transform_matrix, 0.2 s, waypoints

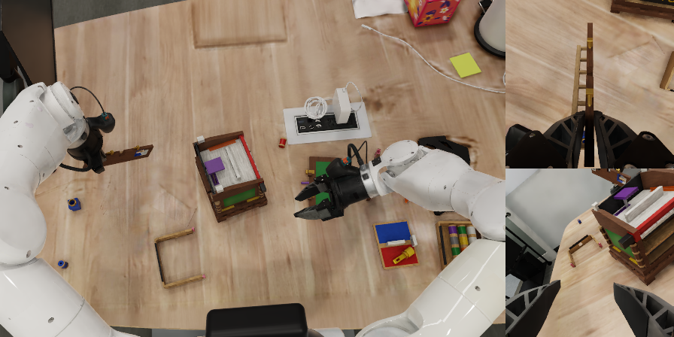R 355 -126 164, -14 89 -43, 84 -13 -53, 58. L 494 338 207, 9 -6 -99, -88 -47 -5, 8. Camera 16 -1 1169, 40 -2 -91, -7 -100 -1
right matrix: 0.529 0.838 -0.135 0.355 0.429 -0.127 0.894 -0.126 0.732 -0.531 -0.426 0.164; gripper: 0.058
left matrix: 0.462 -0.882 0.090 0.494 -0.881 -0.468 -0.065 0.338 0.100 -0.050 -0.994 0.207; gripper: 0.008

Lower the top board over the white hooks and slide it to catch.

right matrix: 0.624 0.759 -0.184 0.324 0.348 -0.059 0.936 -0.081 0.700 -0.648 -0.301 0.153
left matrix: 0.181 -0.983 -0.028 0.480 -0.983 -0.181 -0.028 0.294 0.023 0.033 -0.999 0.242; gripper: 0.000
